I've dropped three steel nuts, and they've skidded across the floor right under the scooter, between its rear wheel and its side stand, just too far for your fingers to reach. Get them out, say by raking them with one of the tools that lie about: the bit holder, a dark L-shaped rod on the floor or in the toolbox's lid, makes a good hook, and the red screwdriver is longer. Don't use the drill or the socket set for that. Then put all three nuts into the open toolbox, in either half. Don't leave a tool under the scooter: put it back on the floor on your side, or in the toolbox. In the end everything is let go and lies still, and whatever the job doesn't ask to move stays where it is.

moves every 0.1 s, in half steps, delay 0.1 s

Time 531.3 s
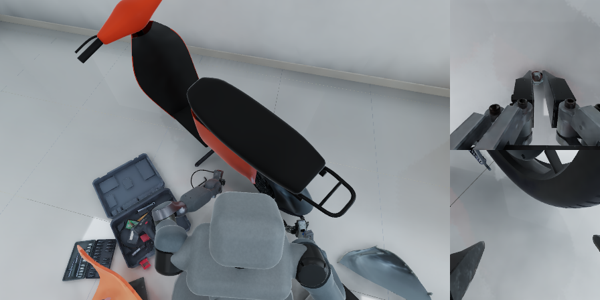C559 R603855347487559580598498518102e610752218 L494877419512584553597500477011e432768320

L496454496
L487448491
L481448481
L487466487
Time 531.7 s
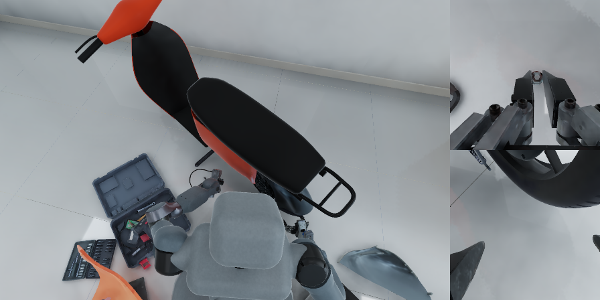C559 R603855347487559580598498518102e610752218 L490870417512584552597501477011e426766318

L504482498
L510492501
L504496504
L502496502
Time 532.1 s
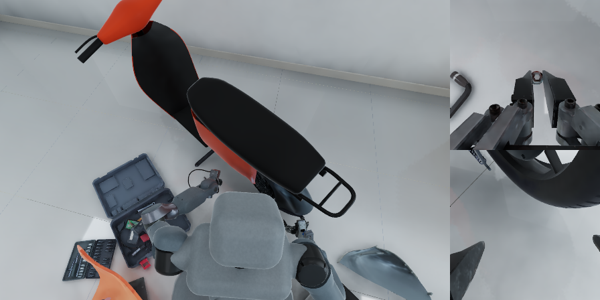C559 R603855347487559580598498518102e610752218 L489867415512584553597500477011e422765316

L502498502
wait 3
L491498488498498500490
L479496475
L462494458498496500490
